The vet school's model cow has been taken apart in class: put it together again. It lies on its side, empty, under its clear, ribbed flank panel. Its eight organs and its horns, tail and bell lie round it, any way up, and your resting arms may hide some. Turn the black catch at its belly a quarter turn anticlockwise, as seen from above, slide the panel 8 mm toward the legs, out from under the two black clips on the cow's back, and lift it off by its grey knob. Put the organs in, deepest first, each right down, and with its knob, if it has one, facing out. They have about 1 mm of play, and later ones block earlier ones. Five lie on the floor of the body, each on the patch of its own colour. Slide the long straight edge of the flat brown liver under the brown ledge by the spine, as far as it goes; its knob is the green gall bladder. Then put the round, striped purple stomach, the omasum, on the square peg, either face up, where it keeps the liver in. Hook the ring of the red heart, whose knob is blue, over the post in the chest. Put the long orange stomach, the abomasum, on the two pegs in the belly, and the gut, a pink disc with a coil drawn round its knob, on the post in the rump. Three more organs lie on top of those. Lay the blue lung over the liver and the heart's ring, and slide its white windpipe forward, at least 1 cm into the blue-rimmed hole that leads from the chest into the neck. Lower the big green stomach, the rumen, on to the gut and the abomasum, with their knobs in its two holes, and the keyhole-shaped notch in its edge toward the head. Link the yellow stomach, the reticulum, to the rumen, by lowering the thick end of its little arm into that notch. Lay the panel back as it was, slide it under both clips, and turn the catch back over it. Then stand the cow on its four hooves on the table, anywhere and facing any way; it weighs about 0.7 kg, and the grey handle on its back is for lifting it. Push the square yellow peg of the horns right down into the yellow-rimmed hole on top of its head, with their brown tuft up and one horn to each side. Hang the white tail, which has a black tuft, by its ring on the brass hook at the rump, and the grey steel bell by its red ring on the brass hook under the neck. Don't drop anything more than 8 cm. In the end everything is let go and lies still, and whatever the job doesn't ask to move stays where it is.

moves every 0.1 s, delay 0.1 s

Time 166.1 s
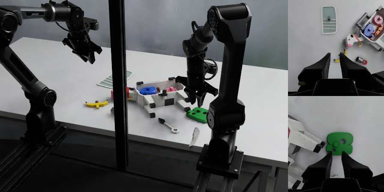C529 R545672543511599511576499435023 L448642571524588541585501447022

R499491501
R499493501
R499496500
hold
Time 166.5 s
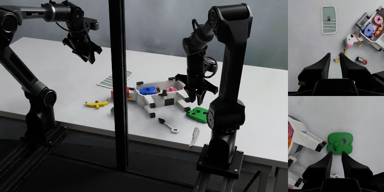C529 R545671543511599512576499435023 L448642571524588541585501447022

hold
hold
hold
R503509504501500499509
R506516507501500499509
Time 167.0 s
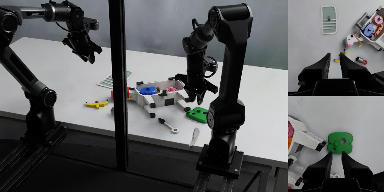C529 R545670543511599512576499435025 L448642571524588541585501447022

R506517507501500499500
R507520505
R507520502500500498500
R507519501
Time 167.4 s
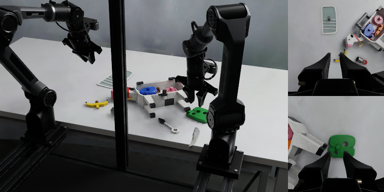C529 R546674545511598513577500436031 L448642571524588541585501447022

R506517501
R506514500
R505514499
R505514498
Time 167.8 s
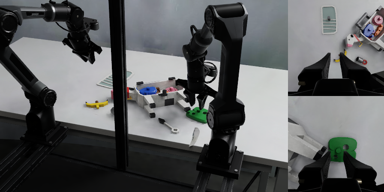C529 R546677546512598514577499436031 L448642571524588541585501447022

R505515498
R505515498
R504512498
R504509497
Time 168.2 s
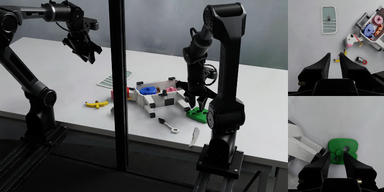C529 R547679547512598514577499436031 L448642571524588541585501447022

R504508497
R504507497
R504507497
R504507496
R503506497
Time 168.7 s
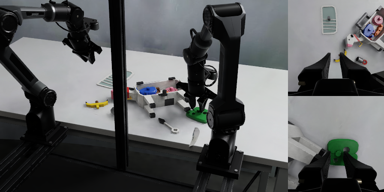C529 R547680547513598514577499436031 L448642571524588541585501447022

R502504498
hold
hold
hold
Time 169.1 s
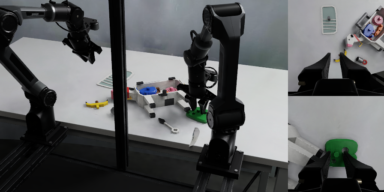C529 R548682546513598513576498436031 L448642571524588541585501447022

hold
R500500500501500500469
R500500500501500500469
R499499500501500500485
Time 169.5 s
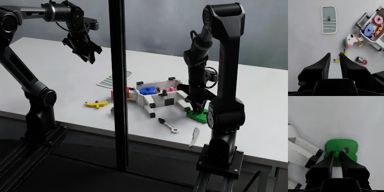C529 R548682546513598513576499435014 L448642571524588541585501447022

R499499500500500500489
R499500500500500500489
R500500500500499500489
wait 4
R500486497501496500490
R499473495501491500490
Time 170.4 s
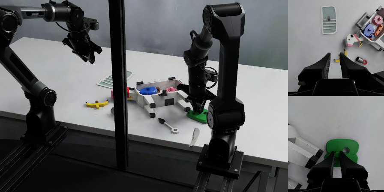C529 R548681546513598514577499436012 L448642571524588541585501447022

R499466490501484500490
R498465485501480500490
R497468483501477500490
R497471483501476499490
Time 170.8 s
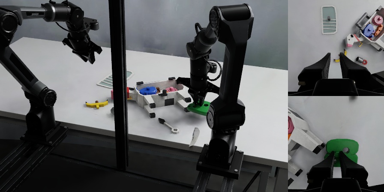C529 R547672544510598519587501451012 L448642571524588541585501447022

R491475500500476499490
R485478518500477499490
R486483521501483499490
R483484527501483499490
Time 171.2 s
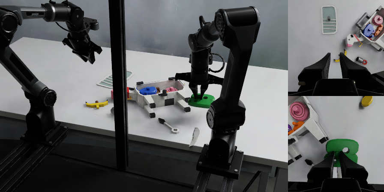C529 R546664544506597521597499475013 L448642571524588541585501447022

R481485530501481499490
R483487525500485500490
R481486527501484500490
R479485530501481499490
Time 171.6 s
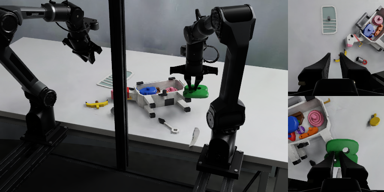C529 R541661553503597524600498493013 L448642571524588541585501447022

R482487524501484499490
R479492525500487500490
R475497528498488501490
R472498530497488501490
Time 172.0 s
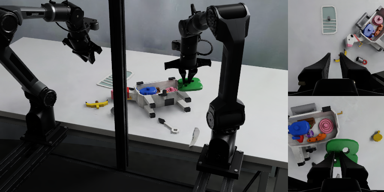C529 R535659561501597525599496510013 L448642571524588541585501447022

R470502530497489502490
R471504526496491502490
R473505522496492502490
R476504518497494502490
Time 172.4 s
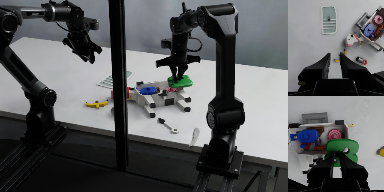C529 R527661571498598521598498522013 L448642571524588541585501447022

R482501513498495502490
R487503509499497502490
R490505506499498502490
R491506504
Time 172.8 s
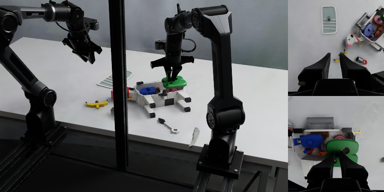C529 R523664575496598518596499526013 L448642571524588541585501447022

R491504505
R491503507
R492503507501499502490
R492503507
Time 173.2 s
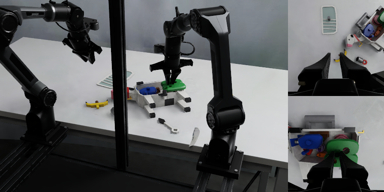C529 R522668575497599516596499527013 L448642571524588541585501447022

R492502507501499503490
R492502506501499503490
R493501505
R493501504
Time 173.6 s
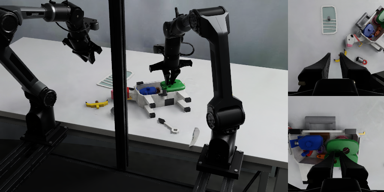C529 R521668575496599517596499528013 L448642571524588541585501447022

R494501504
R494501504
R494501504
R496501503
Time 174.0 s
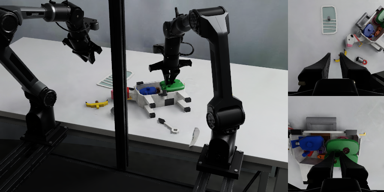C529 R521668576495598517596500528013 L448642571524588541585501447022

R497501502
R498502501
hold
hold
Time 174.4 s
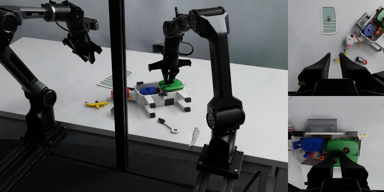C529 R520669577494598517596501528013 L448642571524588541585501447022

R502497498
R503493498
R503494498
R504495498
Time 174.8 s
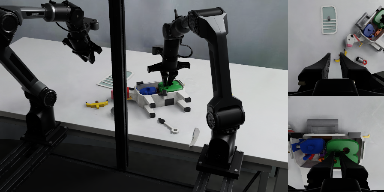C529 R519670577493598517596502527013 L448642571524588541585501447022

R505497498
R504499497
R503500497
R503499498
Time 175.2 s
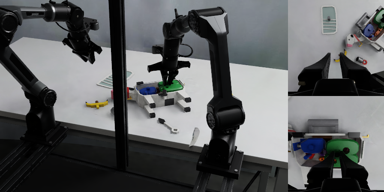C529 R519670577493598517596502528013 L448642571524588541585501447022

R503499499
R503499499
R502499498
R502499498
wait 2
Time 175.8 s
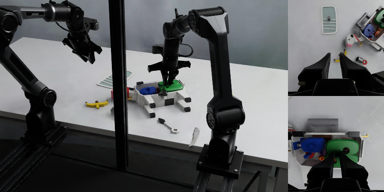C529 R519669576493598517596502528013 L448642571524588541585501447022

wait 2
R500503501
R500506501
R500505501
R500505501
R500505501
R500505501
R500505501
R500505501
R500504501
R500504501
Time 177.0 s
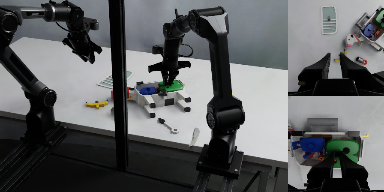C529 R520670576493598517596502528013 L448642571524588541585501447022

R500503501
hold
hold
hold
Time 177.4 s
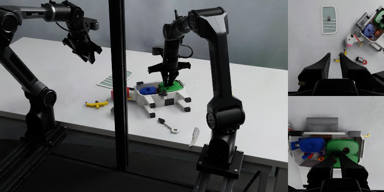C529 R520671576493598517596502528013 L448642571524588541585501447022

hold
R500502501
R500504501
R500507501
R500508501
R500509501
R500506500
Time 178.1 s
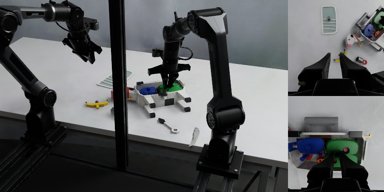C529 R519673577493598517596502528013 L448642571524588541585501447022

R500503500
hold
hold
R500500500500500500514
R500500500500500500510
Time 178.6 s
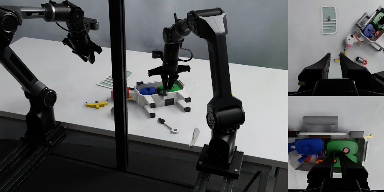C529 R519674577493598517596502528014 L448642571524588541585501447022

R500500500500500500506
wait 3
R501485499
R501470499
R515467502500497499529
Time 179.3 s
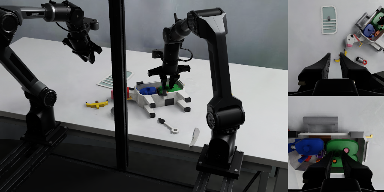C529 R520673577493598517596502528022 L448642571524588541585501447022

R528469506502493498529
R532477507502493498515
R534487506502492498500
R536493504502491498500
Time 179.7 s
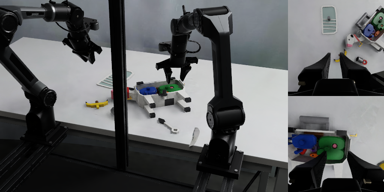C529 R528666578495598517594499534051 L448642571524588541585501447022

R540498503502490498500
R528498502502493499500
R527499502503493499500
R531499501504493499500
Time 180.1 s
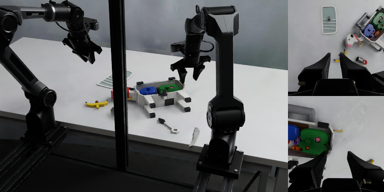C529 R541667579496599517590496543051 L448642571524588541585501447022

R537500500504491499500
R528498501503494499500
R528498499503493499500
R531499498503492498500
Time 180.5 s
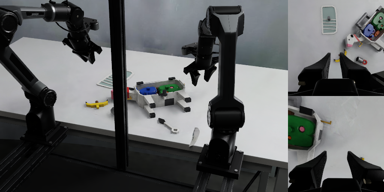C529 R552669579497598518586493550051 L448642571524588541585501447022

R537500496504491498500
R528499497503494498500
R528498496503494498500
R530499494503493498500
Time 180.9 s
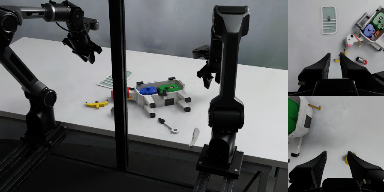C529 R564671577498598519582491557051 L448642571524588541585501447022

R532499493503492497500
R527499494503493498500
R521498495503495498500
R517497495503496498500
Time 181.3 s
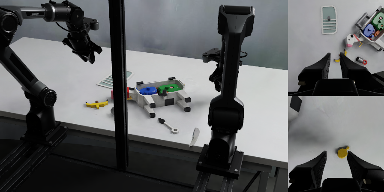C529 R574672574499598520576488564051 L448642571524588541585501447022

R514496496503497499500
R512496497503497499500
R509496498503498499500
R507496499502498499500
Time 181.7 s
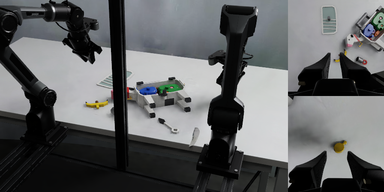C529 R579673572500598521573486567051 L448642571524588541585501447022

R507495499
R507495499502499500500
R507496499
R504496500502499500500
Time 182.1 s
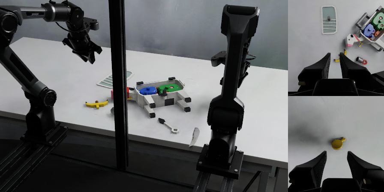C529 R582673571501598521571485568051 L448642571524588541585501447022

R501495501
R499495501
R499495502
R499494502
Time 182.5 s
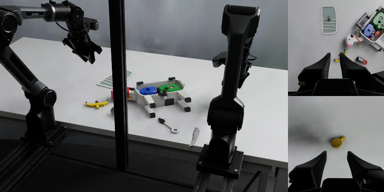C529 R583674570501598522570484569051 L448642571524588541585501447022

R499494502
R499495502
R499497501
hold
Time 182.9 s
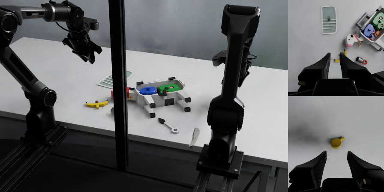C529 R582672571500597523571483569051 L448642571524588541585501447022

hold
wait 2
R497509504500501500500
R495516507
R494517507500502500500
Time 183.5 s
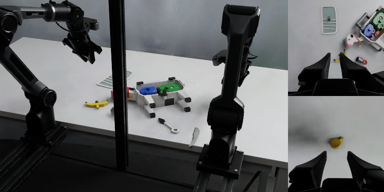C529 R583673572501597524571482568051 L448642571524588541585501447022

R494520506
R494520504
R495519503
R496517503498501500500
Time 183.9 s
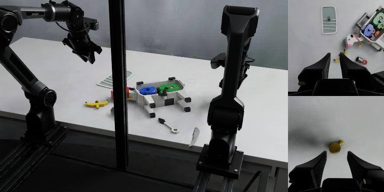C529 R581677574501597525572482567051 L448642571524588541585501447022

R496513502
R497513501
R498513502
R499514502
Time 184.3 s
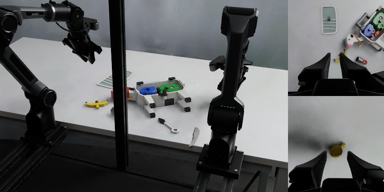C529 R581680574501597524573483566051 L448642571524588541585501447022

R499513502
R498510501
R498508500
R498506500
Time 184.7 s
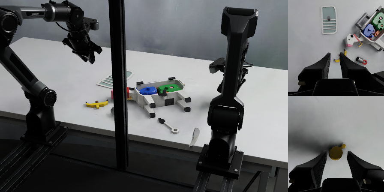C529 R581682575501597524573483566051 L448642571524588541585501447022

R498506500
R498506499
R498506499
R499505500
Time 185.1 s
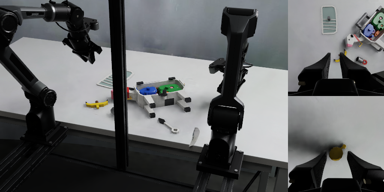C529 R581683575501597524573483566051 L448642571524588541585501447022

R499503500
hold
hold
hold
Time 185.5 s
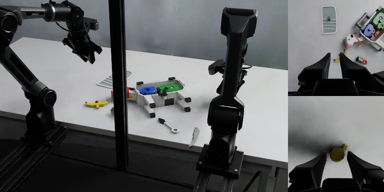C529 R580684575501597523573483566051 L448642571524588541585501447022

hold
R501499500500500500460
R500500500500500500460
R500500500500500500465
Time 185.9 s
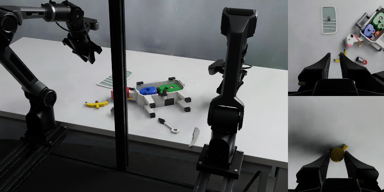C529 R580684575501597523573483566034 L448642571524588541585501447022

R501500500500500500468
R500500500500500500468
R500500500500500500468
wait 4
R496490500501504503490 L510502497496496495500
R491481501501507506490 L519504494491492489500
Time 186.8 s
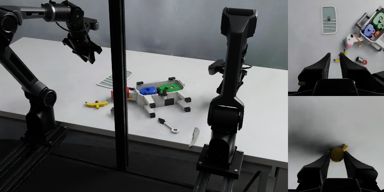C529 R580684575501597523573483566033 L448642571524588540585501447022

R483479501501512511490 L526505492487488485500
R476479502501516514490 L530506492486486484500
R471481503501518517490 L530505493485485484500
R469482504502518518490 L530504493485485484500
